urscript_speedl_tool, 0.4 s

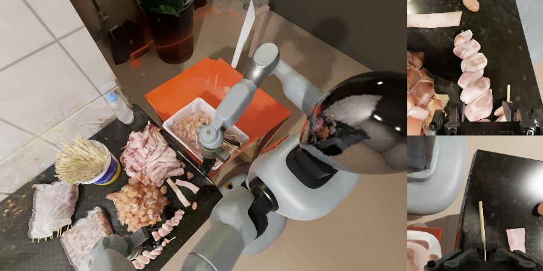R 10 945 199, -8 94 -33, -64 -31 -70, 3. L -186 940 -53, 32 94 15, 57 -6 -82, 49. Camera 1003, 0 92 40, 100 0 0

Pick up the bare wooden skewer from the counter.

speedl(in_tool([-0.014, -0.021, -0.049, 0.01, -0.24, -0.65]), a=5) # right
rq_move(255) # right
speedl(in_tool([0.000, 0.000, 0.000, 0.00, 0.00, 0.00]), a=5) # left
rq_move(130) # left
